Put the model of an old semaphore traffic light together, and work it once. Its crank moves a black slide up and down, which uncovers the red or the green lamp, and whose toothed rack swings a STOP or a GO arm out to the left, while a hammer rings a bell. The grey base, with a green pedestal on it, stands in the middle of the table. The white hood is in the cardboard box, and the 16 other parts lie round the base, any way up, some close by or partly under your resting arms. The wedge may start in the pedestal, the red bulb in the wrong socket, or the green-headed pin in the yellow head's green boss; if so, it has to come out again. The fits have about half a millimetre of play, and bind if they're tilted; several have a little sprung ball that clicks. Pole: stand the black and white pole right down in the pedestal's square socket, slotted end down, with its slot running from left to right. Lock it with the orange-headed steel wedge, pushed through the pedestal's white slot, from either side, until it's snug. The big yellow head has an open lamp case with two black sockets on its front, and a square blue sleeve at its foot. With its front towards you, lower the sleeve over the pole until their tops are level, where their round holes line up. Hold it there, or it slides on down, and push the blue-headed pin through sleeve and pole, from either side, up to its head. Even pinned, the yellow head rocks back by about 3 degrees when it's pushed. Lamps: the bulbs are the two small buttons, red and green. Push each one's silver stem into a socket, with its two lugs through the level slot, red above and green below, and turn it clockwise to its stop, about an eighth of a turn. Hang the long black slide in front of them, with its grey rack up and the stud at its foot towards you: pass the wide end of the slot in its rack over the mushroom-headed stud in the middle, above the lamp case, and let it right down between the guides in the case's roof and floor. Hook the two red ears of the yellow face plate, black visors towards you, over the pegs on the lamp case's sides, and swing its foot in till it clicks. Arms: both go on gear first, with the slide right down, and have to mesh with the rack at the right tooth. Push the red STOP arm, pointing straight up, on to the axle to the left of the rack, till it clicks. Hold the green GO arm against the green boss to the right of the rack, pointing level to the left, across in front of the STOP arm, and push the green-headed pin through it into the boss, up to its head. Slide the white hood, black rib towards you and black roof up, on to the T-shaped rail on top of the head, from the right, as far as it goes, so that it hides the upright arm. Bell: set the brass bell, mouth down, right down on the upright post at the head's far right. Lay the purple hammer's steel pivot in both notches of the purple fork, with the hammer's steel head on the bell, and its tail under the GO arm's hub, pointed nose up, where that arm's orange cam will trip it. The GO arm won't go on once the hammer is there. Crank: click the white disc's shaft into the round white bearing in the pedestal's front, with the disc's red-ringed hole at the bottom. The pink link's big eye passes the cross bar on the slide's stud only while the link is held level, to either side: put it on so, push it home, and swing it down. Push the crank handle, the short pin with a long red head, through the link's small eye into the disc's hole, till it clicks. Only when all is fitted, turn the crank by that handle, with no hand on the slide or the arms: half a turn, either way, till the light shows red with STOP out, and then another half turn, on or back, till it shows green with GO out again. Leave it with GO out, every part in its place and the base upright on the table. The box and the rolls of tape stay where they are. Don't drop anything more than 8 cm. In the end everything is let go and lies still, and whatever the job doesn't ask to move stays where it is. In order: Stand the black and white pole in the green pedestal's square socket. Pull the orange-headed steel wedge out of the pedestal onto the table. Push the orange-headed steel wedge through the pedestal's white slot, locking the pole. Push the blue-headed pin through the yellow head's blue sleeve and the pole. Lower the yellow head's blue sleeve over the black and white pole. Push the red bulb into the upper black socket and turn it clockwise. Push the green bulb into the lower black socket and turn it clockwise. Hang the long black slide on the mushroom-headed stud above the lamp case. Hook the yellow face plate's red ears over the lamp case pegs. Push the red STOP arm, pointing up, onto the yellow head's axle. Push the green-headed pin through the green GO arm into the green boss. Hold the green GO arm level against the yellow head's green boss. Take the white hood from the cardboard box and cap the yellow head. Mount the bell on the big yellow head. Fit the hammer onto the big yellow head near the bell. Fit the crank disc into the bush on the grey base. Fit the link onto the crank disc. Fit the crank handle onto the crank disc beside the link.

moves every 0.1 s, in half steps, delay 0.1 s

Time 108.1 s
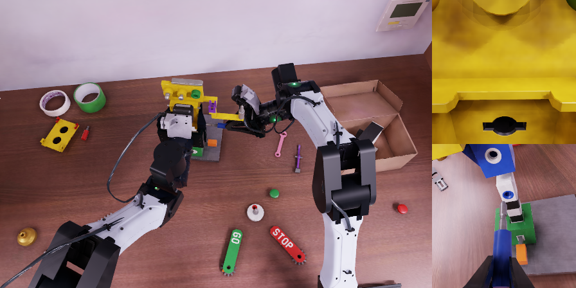C562 R505693367411546499512525596013 L482666366512498599599499488064

L502518500
L502522500
L502522500
L502522502
L502524502
L502530504
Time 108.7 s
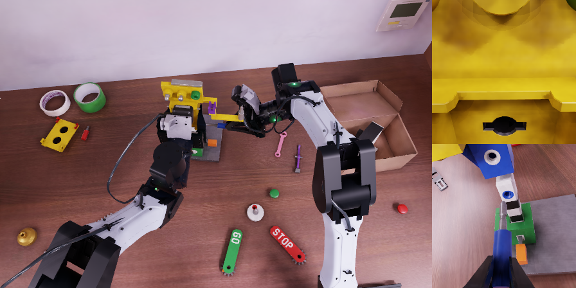C562 R505693367411546499512525596013 L482666366512498599599499488064

L502538504494498502490
L504542506494498502490
L504546506492500504490
L504544506492500504490
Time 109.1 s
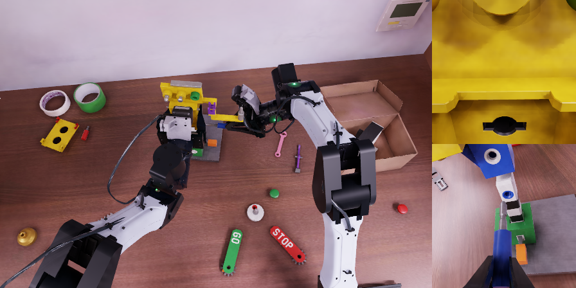C562 R505693367411546499512525596013 L482667366512497599599499488064

L502538504492500504490
L502532504494500502490
L502532506494500502490
L504530506494500502490
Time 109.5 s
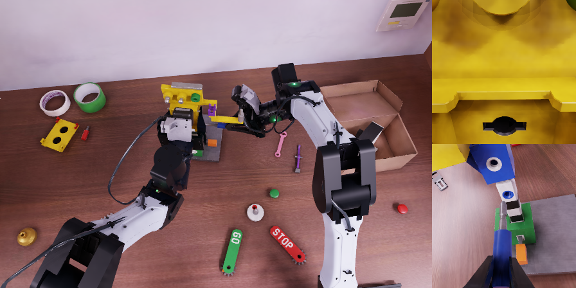C562 R505693367411546499512525596013 L482668366512497599599499488064

L504532506492500504490
L502526504494500502490
L502514502
L500510502
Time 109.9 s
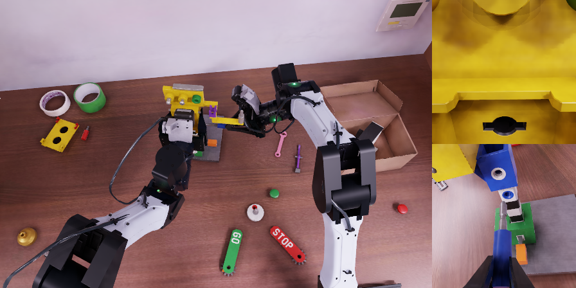C562 R505693367411546499512525596013 L483671366512499599599499488064

L500506500
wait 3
L500504500
L500506500
L502512500500498502490
L502514500
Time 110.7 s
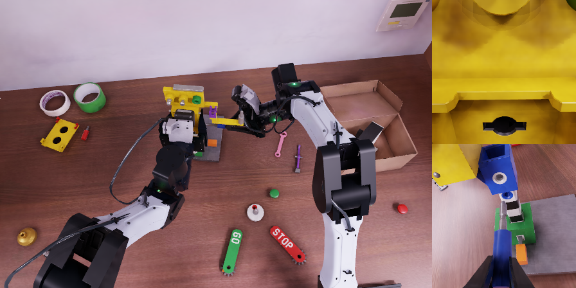C562 R505693367411546499512525596013 L483672367512500599599499488064

L500518500
L500516498
L500512498
L500510500
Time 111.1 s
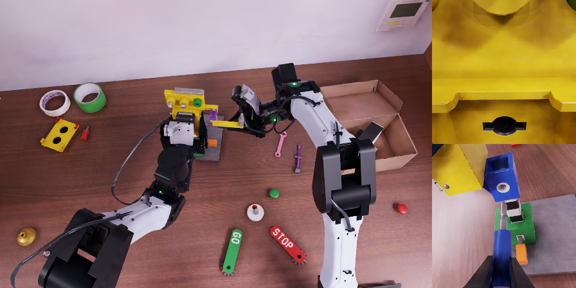C562 R505693367411546499512525596013 L483675367511500599599499489064

L500512500
L500514500
L500512500
L500512498
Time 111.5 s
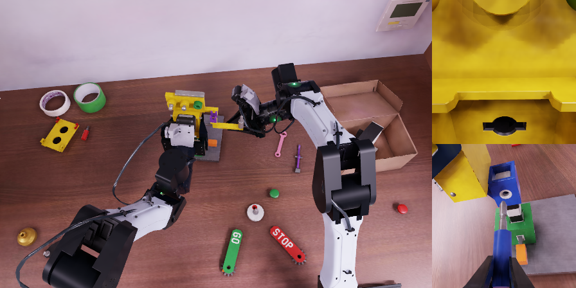C562 R505693367411546499512525596013 L483678367511501599599500489064

L500506498
L500502500
hold
hold
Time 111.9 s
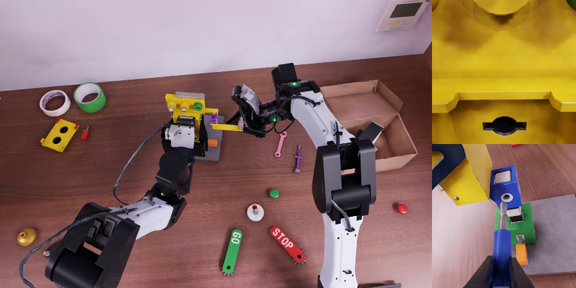C562 R505693367411546499512525596013 L483679367511501599599499489064

R496504498
R490506497500498498490
R492508496
R492512496
R488516495496498496490
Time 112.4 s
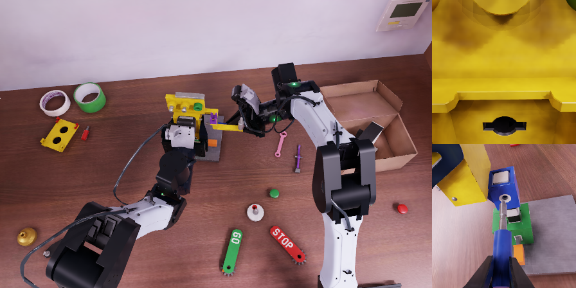C562 R505694368411546500512524596013 L483679367511500599599499489064

R486518495496498494490
R484518495496496494490
R484514497496498494490
R486504499
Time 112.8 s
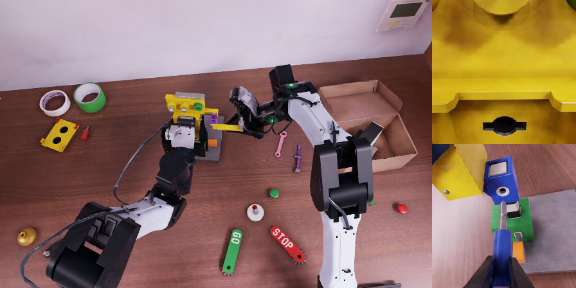C562 R504697368413548499512525596013 L483679367511500599599500489064

R488500497
R490496497
R492496498
R492496498
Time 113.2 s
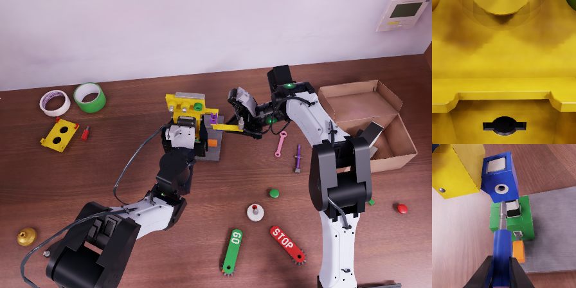C562 R504697368413549498513525596013 L483679367511500599599500489064

R492496498
R492496498
R494498498
hold
hold
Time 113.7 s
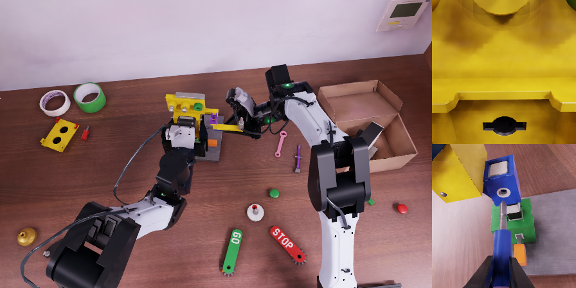C562 R503697368413550498512525596013 L483679367511500599599500489064

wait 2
R496500500
R494500502500498502490
R490500501
R488502503
R490502499
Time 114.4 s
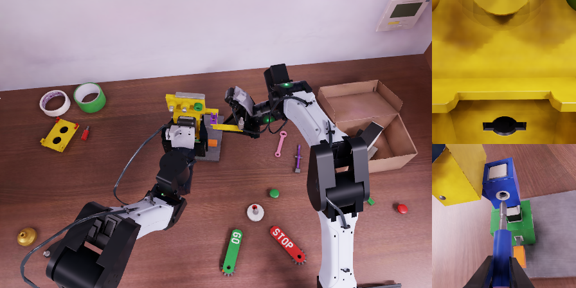C562 R502697368413549498512525596013 L483679367511500599599500489064

R494502500
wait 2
R496500502
R494500504
R492500502
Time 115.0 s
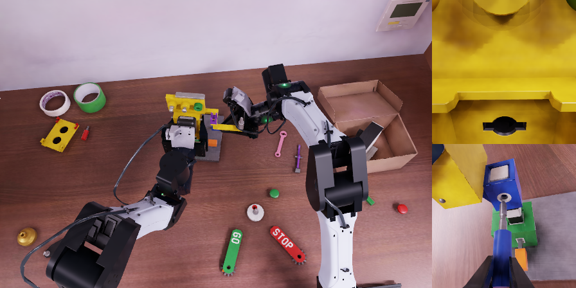C562 R501697368413549497512525596013 L483679367511500599599500489064

R490500501
R492500502
R492500502
R496500502
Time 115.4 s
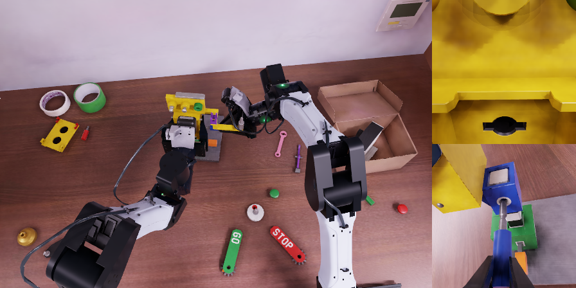C562 R500697368413549497511526596013 L483679367511500599599500489064

hold
hold
hold
R496500500
R494500500
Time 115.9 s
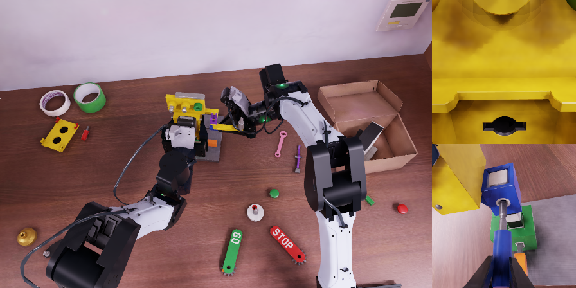C562 R500697368413549497511525596013 L483679367511500599599500489064

R492500500
R490500499
R488500501
R488502501
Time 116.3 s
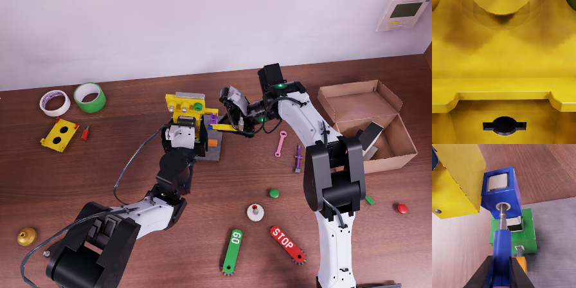C562 R498697369413549497511525596013 L483679367511500599599500489064

R492502500
R496502500
R496502500
hold
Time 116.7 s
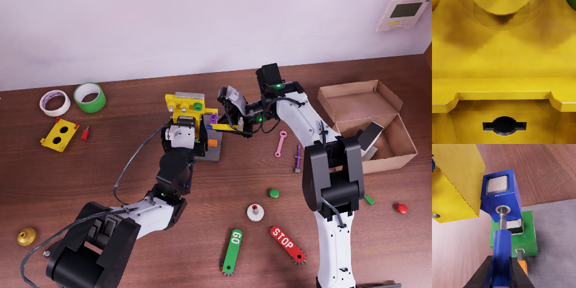C562 R497697369413549497511526596013 L482679367510500599599500490064

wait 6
L498504500
L494506502498500500490
L494510502
L494512502496498502490
R508500498 L494512502
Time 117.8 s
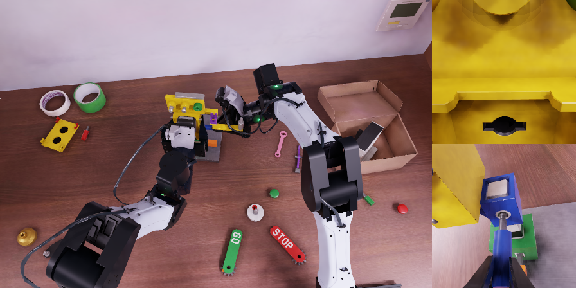C562 R496697369413549497511525596013 L482679367510500599599500490064

R506500498 L494512502
R506500498 L494512502
R506500498 L494512502
R506500498 L496508502498500500490
R506500500 L498504502
R506500500 L500502500
R504500500 L500498500500500500490
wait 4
R498498500
R494498500500500502490
R492500500
R492500500
R494500500
R494500500
R494500500
R494500500
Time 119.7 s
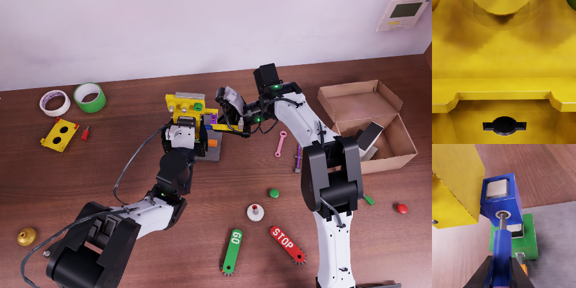C562 R496697369413549497511525596013 L482679367510500599599500490064

R494500498
R494500498
hold
hold
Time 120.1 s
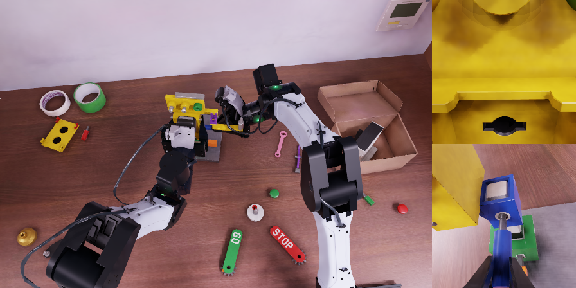C562 R496697369412548497511526596013 L482679367510500599599500490064

R492500500
R484500501
R486500501
R484500501
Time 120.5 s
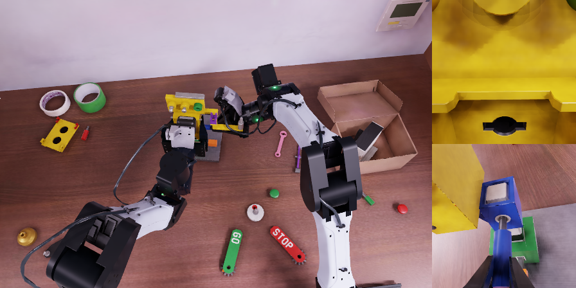C562 R494697369412548498511526596013 L482679367510500599599500490064

R484500501
R478498501
R478500501
R476498501
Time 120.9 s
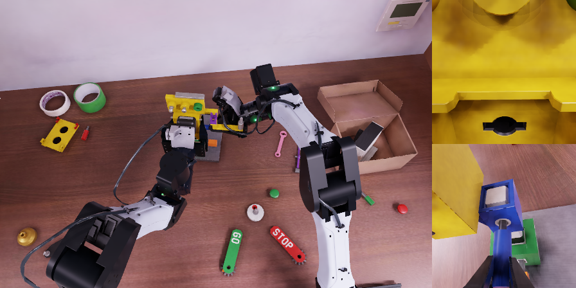C562 R493697369412548498512526596013 L482679367510500599599500490064

R478498501502496502490
R482498499
R482498499
R484498499
R484498499
R482498499
R482498499
R484498501
R484498499
R484498501 L498492502502500498490
R484498501 L494486504
R484498501 L494480504506498498490
R484498501 L496474504506500496490
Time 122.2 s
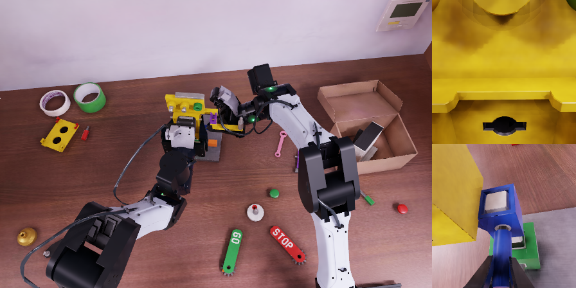C562 R493697369413548498512526596013 L482679367510501599599500490064

R484498501 L498474502506500496490
R484498501 L498474502506500496490
R484498501 L498474502506500496490
R484498501 L498474502506500496490
R484498501 L500480502
R484498501 L502486500504500498490
R484498501 L500488500
R484498501 L502494500502500500490
R484498501 L502500498500500500490
R484498501 L502500498
R484498501
R484498501
R484498501
R484498501
R484498501
R484498501
R484498501
R484498501
R490498501502498502490
R496500506
R494500504
R490500501
R486500499
R482498497500496502490
R478498497
R480498497
R480498497
R480498497
R480498497
R480498497
R480498497
R480498497
R480498497
R488498499502498502514 L500500500500500500514
R496500502500500502513 L498500500500500500513
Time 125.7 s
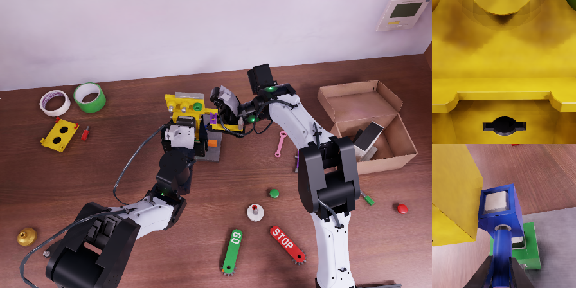C562 R492697369412548498512526596015 L482679367510501599599500490065

R502500502500500500510 L498500500500500500511
R516504501496502498500 L500522502494500504500
R518504503 L500528502492500504500
R516502505 L500528502492500504500
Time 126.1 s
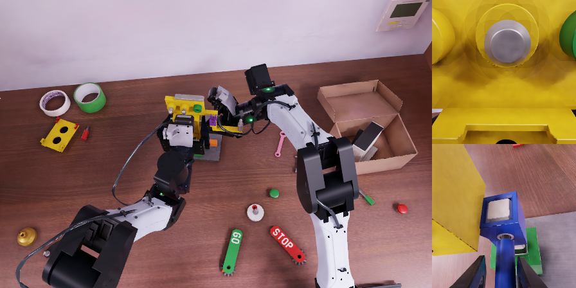C562 R491697369412548497511526596025 L482675366510497599599498490076

R520500505 L500528498492500504500
R524498505 L500524492494500504500
R532490508 L499524478494500502500
R540482508 L496524466494500502500
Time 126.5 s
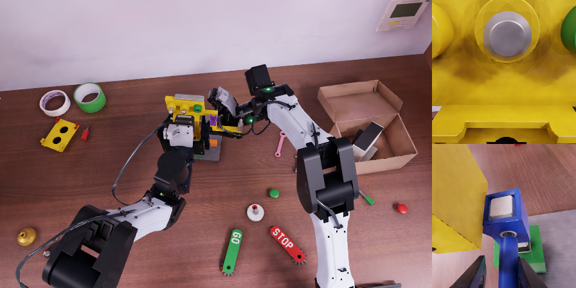C562 R491697368413549496512529595025 L482676366510498599599499490076

R553472513506502500500 L495520450
R561464518510502503500 L494506441
R560464528524500505481 L483510443496508502500
R554466537538496508481 L473524448490514505500
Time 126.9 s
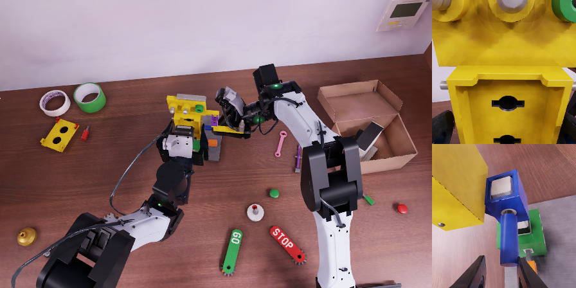C562 R498697368413549496513531594013 L481678358511500599599500489076

R543480547557494512493 L465542456481528509500
R535492554573492515500 L458558463473538510500
R534508538573490513500 L453564475472538506500
R534506526573490511500 L457560481474536502500
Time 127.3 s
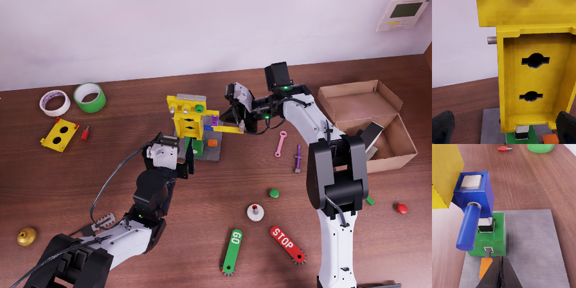C562 R501699377410542509509497600002 L471685354521513597598502478076

R537492518578492509500 L469550488480526501500
R539482512580492509500 L476540493484518501500
R540472502582494507500 L493528492490514499500
R540470496582494505500 L498520492494510500500
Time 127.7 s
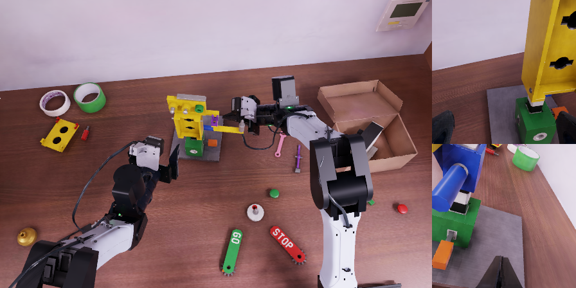C562 R504702381407529521506454589002 L465690354529521593596499471076

R539472482578494503500 L502516492496508500500
R538472474576496501500 L500516494496504502500
R525472457576494499500 L498516494
R513472445574494497500 L496516494
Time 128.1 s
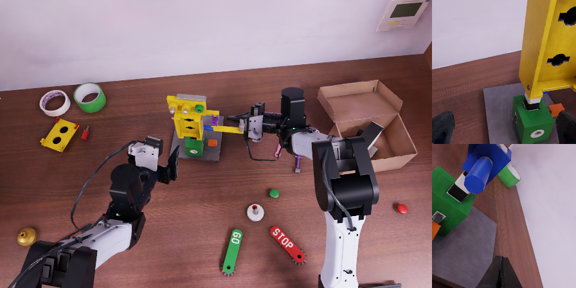C562 R506701378405516526505424565002 L466690353531521593595499468076

R504472440568496496500 L496516496
R500472442564498496500 L498516496
R484476461546500497500 L500514496
R469478480532500498500 L500512496
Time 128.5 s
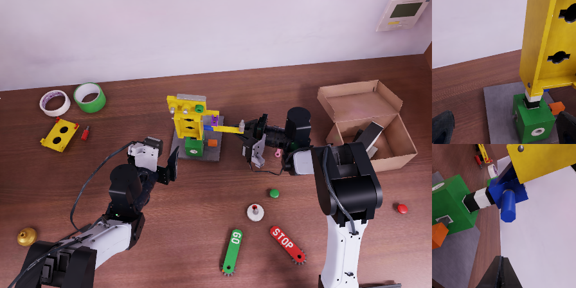C562 R506699368404506526503405532002 L465691353532522592595499468076

R470478498520504497500 L500510498
R477486509510506497500 L500506500
R493490516506510498500 L500504500
R503488518506510498500
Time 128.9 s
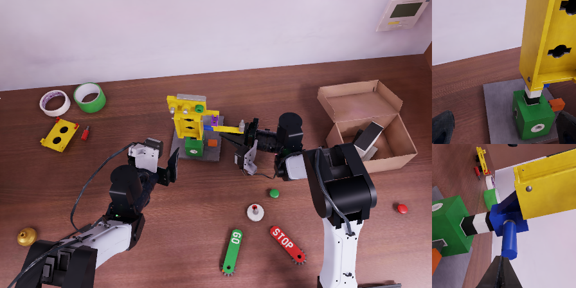C562 R500698365403504523502403526002 L465692353532523592595499468076

R509488519506510498500
R509490519506510498500
R509490519506510498500
R509490519506510498500
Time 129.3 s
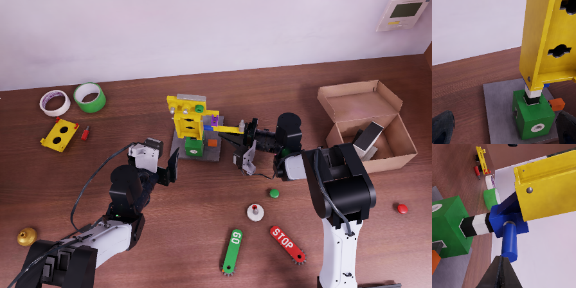C562 R500698366403504524502403526002 L465692353532523592595499468076

R507490514506508498500
R505488510504506498500
R505488508
R504486506
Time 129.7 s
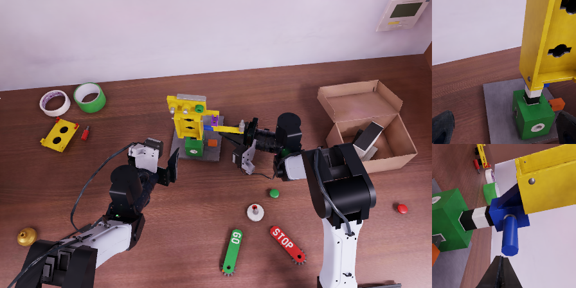C562 R500698367404505527502403525002 L465692353532523592595499468076

R504484504
R502486502
R500490502
R500496500
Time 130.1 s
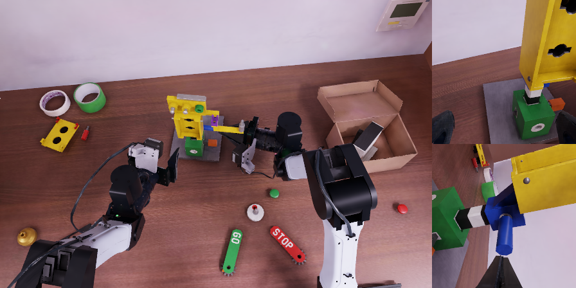C562 R500697367404505528502403523002 L465692353532523592595499468076

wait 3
R498500502500500502500
R498502506502502502500
R498504508
R499512510498504504500
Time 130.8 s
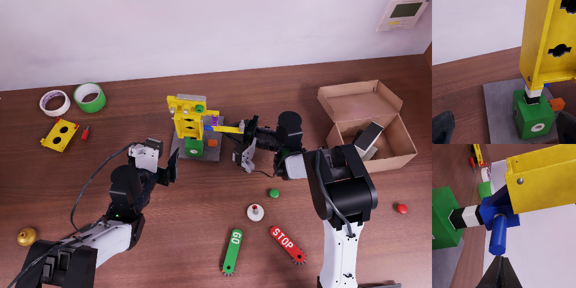C562 R500695368404503528503402520002 L465692353532523592595499468076

R500516508496504504500
R500524506490504501500
R500530504488502501500
R500530504488502501500
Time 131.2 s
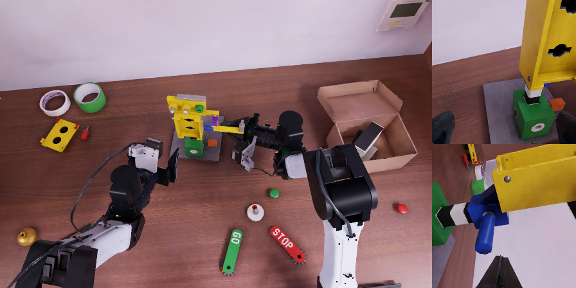C562 R500693368404501529504402518002 L465692353532523592595499468076

R500532504488502501500
R500532504490502499500
R500530502490502499500
R500522500492500500500
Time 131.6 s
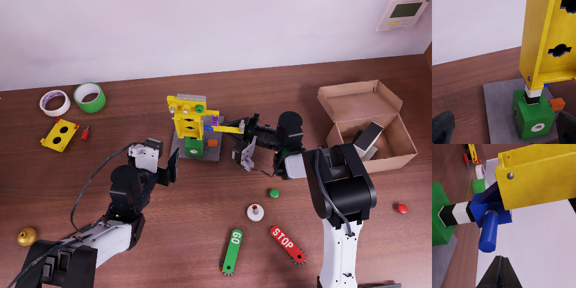C562 R500695369405502530505402520002 L465692353532523592595499468076

R496514500
R492508500
R488504501
R482500501
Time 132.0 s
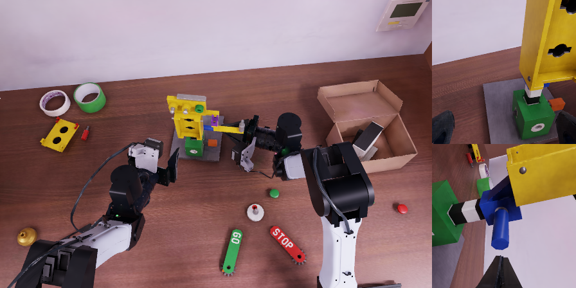C562 R500697369405502530505403522002 L465692353532523592595499468076

R478500499
R476502497
R478504499
R480504499
